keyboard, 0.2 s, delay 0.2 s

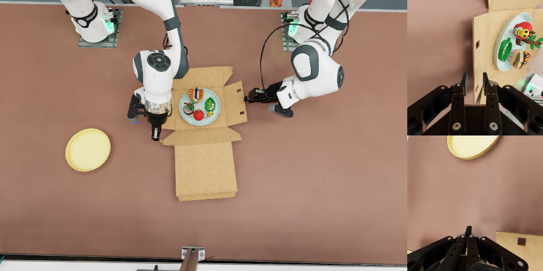R -192 867 278, -19 91 -37, -5 36 93, 1. L 191 860 447, -65 74 17, -76 -65 -6, 30. Camera 927, 0 95 32, 100 0 0

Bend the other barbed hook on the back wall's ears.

R> d4 r1 w1 x1
